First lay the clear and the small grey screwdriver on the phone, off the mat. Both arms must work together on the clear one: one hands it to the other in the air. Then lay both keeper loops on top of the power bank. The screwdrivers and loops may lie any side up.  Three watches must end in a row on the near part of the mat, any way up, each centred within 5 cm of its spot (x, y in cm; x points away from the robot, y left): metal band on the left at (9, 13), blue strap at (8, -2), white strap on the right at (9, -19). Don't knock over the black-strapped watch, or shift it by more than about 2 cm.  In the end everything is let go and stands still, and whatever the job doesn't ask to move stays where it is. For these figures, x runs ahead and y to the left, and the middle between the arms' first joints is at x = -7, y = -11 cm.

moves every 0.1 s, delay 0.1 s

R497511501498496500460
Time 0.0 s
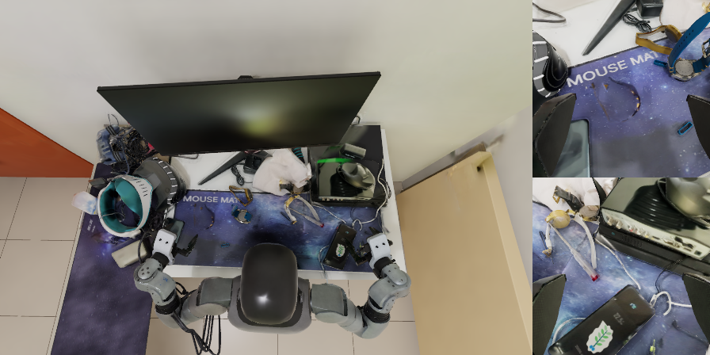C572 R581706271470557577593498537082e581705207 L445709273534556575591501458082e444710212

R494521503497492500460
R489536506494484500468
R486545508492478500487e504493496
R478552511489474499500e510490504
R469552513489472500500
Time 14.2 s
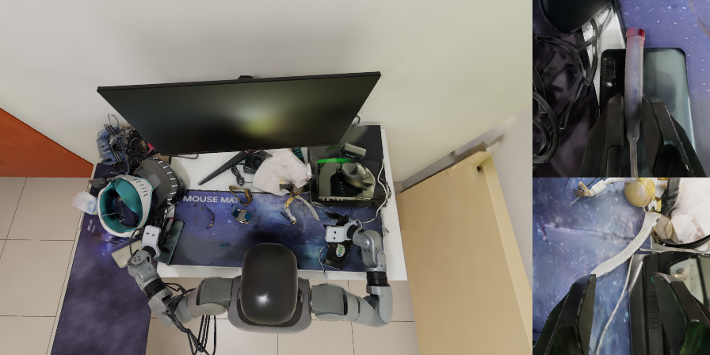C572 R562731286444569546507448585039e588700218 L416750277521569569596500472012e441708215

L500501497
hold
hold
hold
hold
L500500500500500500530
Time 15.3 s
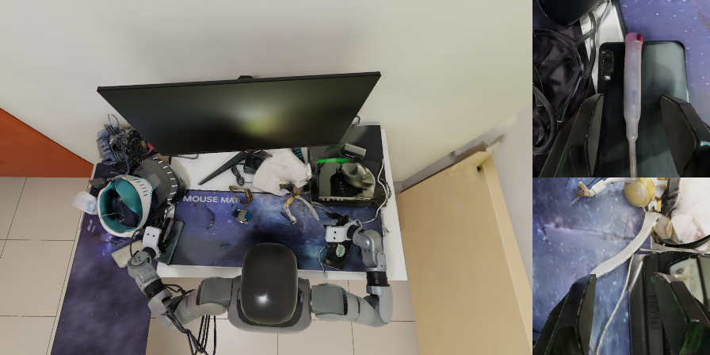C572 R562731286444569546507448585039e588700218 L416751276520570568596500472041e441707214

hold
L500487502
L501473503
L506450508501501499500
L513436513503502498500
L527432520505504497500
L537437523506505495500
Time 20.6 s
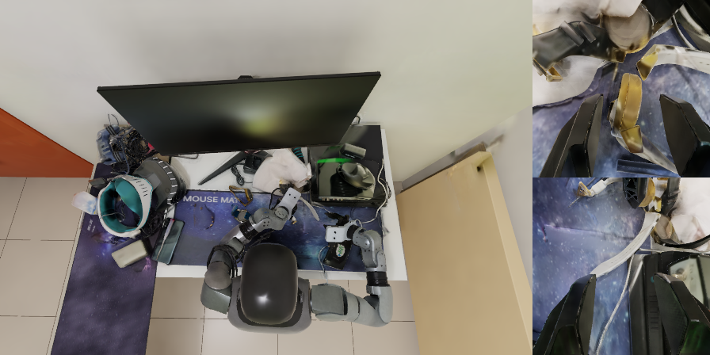C572 R562731286444569546507448585039e588700218 L534748306535577553583499445041e480716262

L499501502
L499500502
hold
hold
hold
L499500500500499500460
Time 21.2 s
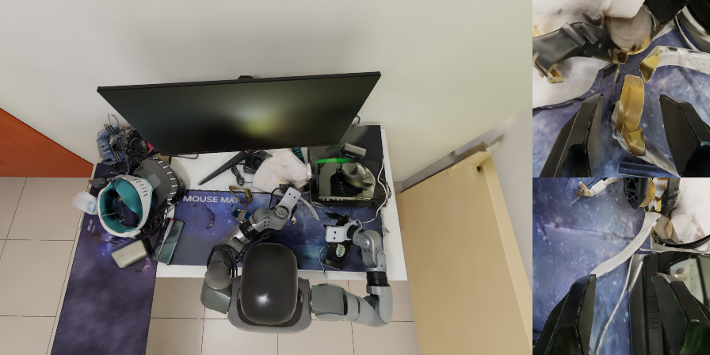C572 R562731286444569546507448585039e588700218 L534748307535577553584500445041e480716262

L499500500500499500460
L500500500500499500473
L500501499500500500479
L500501499500500500479
L500501499500500500479
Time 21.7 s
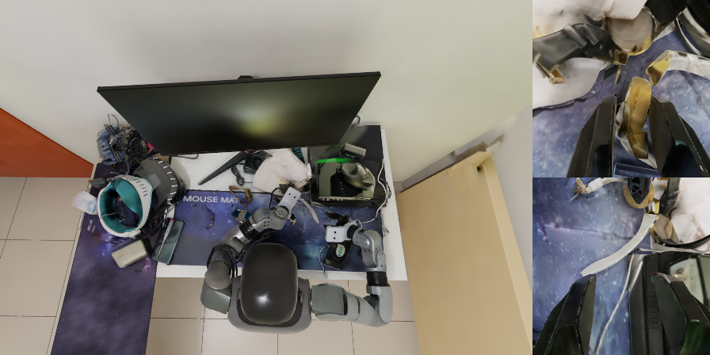C572 R562731286444569546507448585039e588700218 L534748307535577554584500446021e480715262

L499487496501503502490
L498473494503506504490
L497469483508518508490
L496470475513528512490
L491484455509531508490
L489493440502530502490
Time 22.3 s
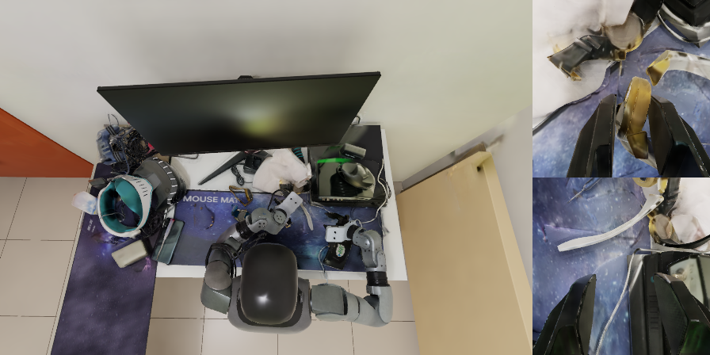C572 R562731286444569546507448585039e588700218 L531740301537576554570516431021e477715263

L489507438492520493490
L491513446486512489490e463510479
L496517466488505491490e470504485
L502516481494503493490
L507513490497503495490
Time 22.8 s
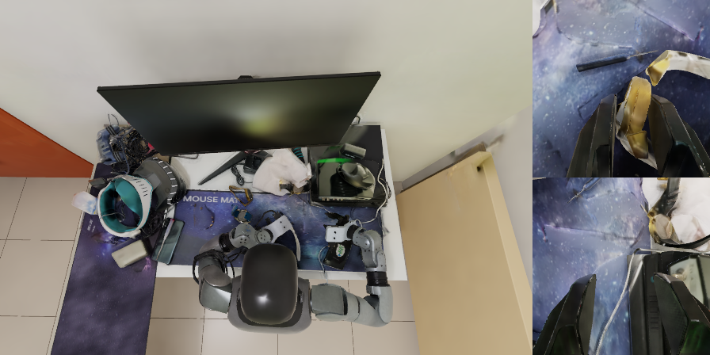C572 R562731286444569546507448585039e588700218 L525745280552578535553503416021e464718256

L502512498
L502506500
L501503500
hold
hold
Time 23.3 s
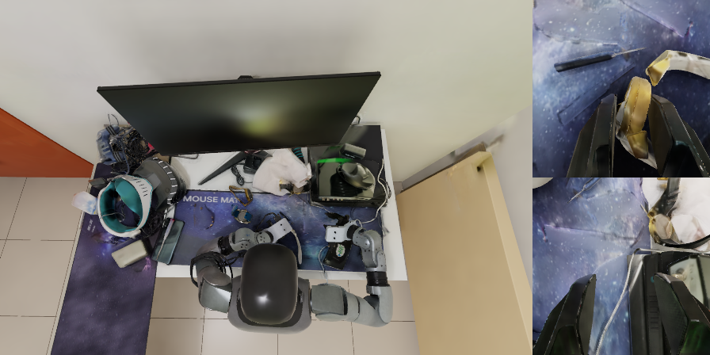C572 R562731286444569546507448585039e588700218 L527748278555577533552500414021e462719254

L500502499
L500502499
hold
L499502499
hold
L499501499
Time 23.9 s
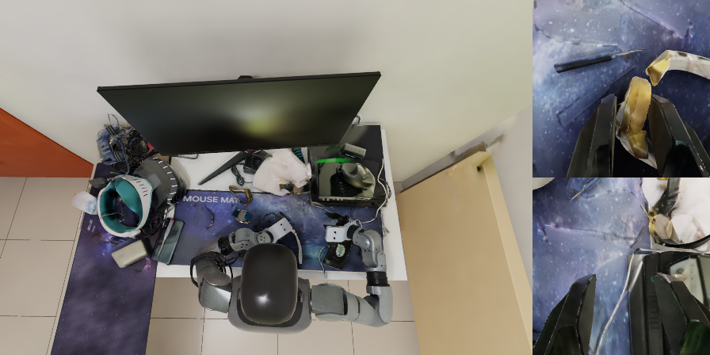C572 R562731286444569546507448585039e588700218 L527748278555576533552500415021e462719254

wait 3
L499501500500500501514
L499501500500500501513
L499501500500500500511
L502498500
L502497501
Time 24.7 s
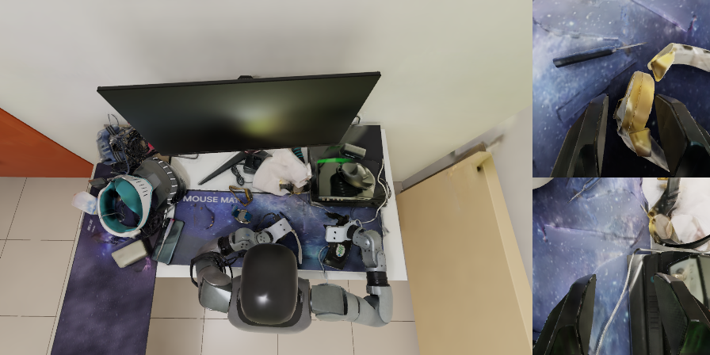C572 R562731286444569546507448585039e588700218 L526749278554578533552500415033e462719254

L502497501
L500489499502504499500
L498480497503508499500
L498477497505515498500
L499480497507520496500
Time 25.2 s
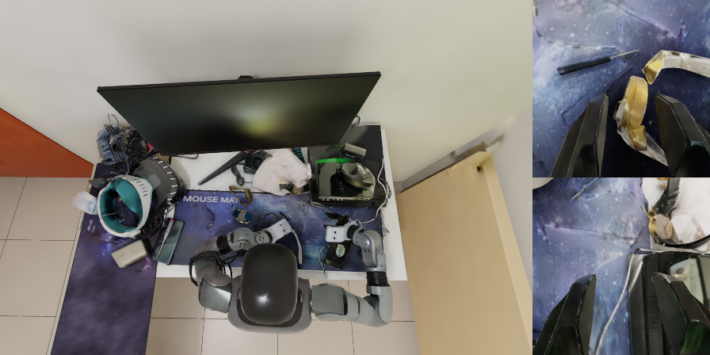C572 R562731286444569546507448585039e588700218 L526745278557576531546502411033e461717256

L502486499508523494500
L507489500509523492500
L510492502508524492500
L510494503508526492500
L509497506505528495500
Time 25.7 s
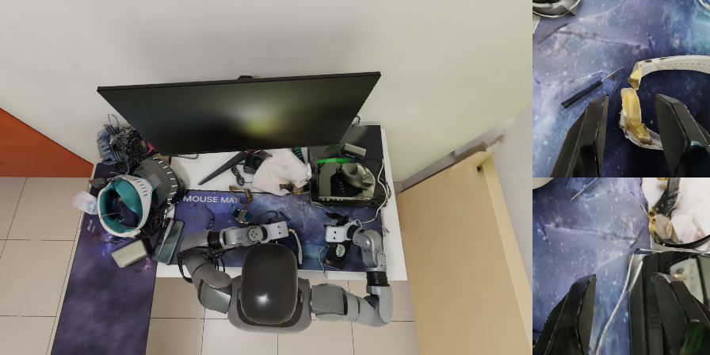C572 R562731286444569546507448585039e588700218 L527740277572567516514509401033e453708260

L508499508504529498500
L506501513502530505500
L503503517501529511500
L499502523501527516500
L493502528501524518500
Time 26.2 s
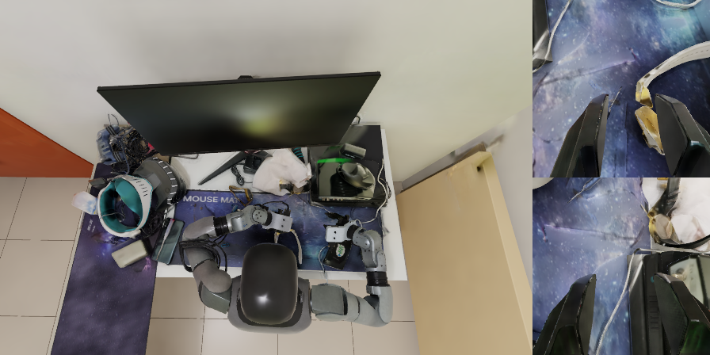C572 R562731286444569546507448585039e588700218 L531738281570570484468511406033e458700269

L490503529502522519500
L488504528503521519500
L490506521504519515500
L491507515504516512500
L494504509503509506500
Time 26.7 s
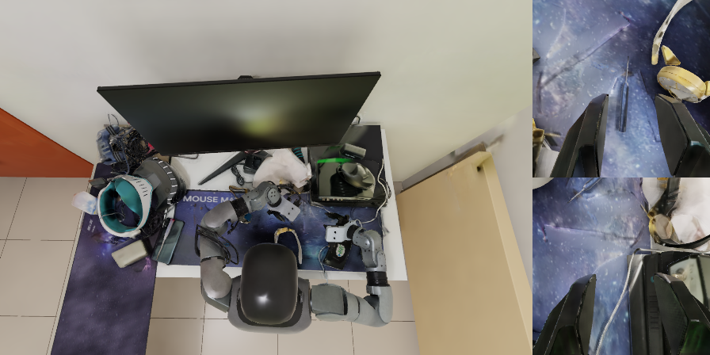C572 R562731286444569546507448585039e588700218 L529740289541584466435501424033e472693277

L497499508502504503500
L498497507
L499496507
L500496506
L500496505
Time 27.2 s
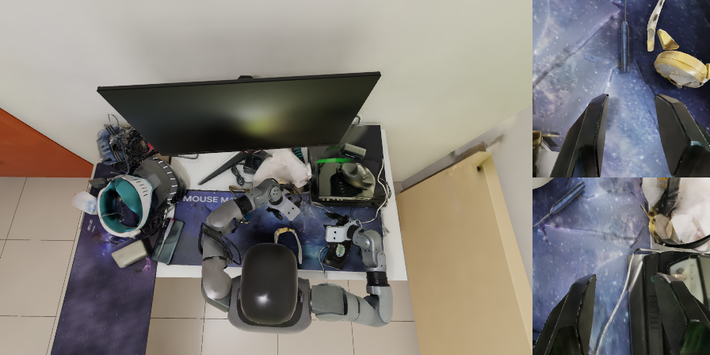C572 R562731286444569546507448585039e588700218 L528741290535586464430499429033e475692277

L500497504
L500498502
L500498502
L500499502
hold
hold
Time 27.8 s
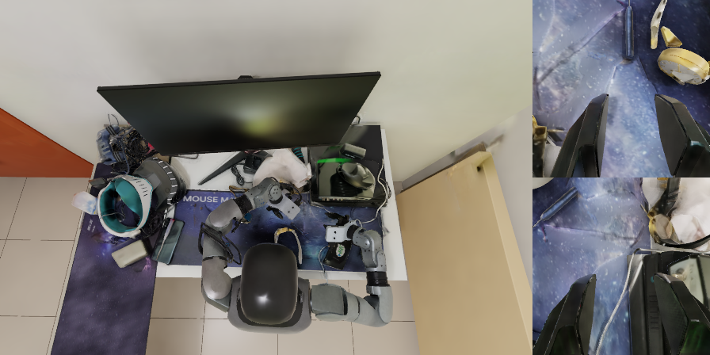C572 R562731286444569546507448585039e588700218 L528741291535587465430499428033e476692277

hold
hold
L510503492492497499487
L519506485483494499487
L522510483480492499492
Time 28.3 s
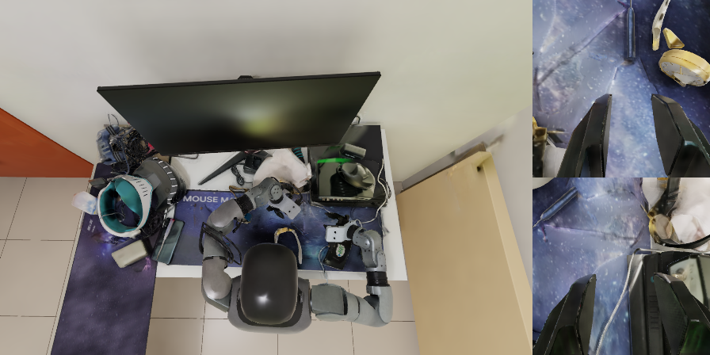C572 R562731286444569546507448585039e588700218 L530741290536585462431497428025e477692277

L518513487482492500500
L509510493490495500500
L503505497495497500500
L499501499
L499501498
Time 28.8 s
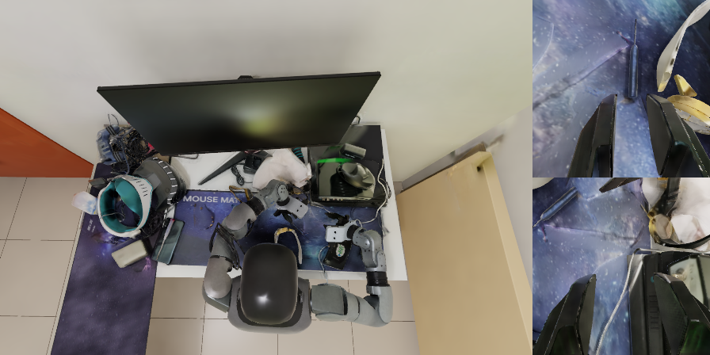C572 R562731286444569546507448585039e588700218 L536745286539578451436484425021e486696275

L499501498
L500501498
L500501498
L500501498
hold
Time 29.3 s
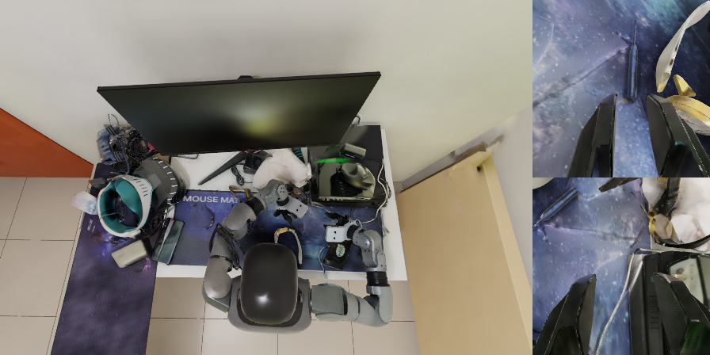C572 R562731286444569546507448585039e588700218 L536744286540577450437484424021e486696275

hold
hold
hold
L502513495
L504524490500499501500
L504526491
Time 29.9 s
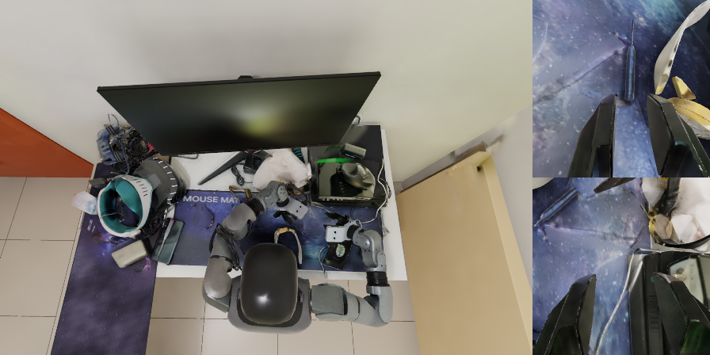C572 R562731286444569546507448585039e588700218 L536747284540576449437482424021e487697274

L502520495
L500512500
L499506501
L499502501
hold
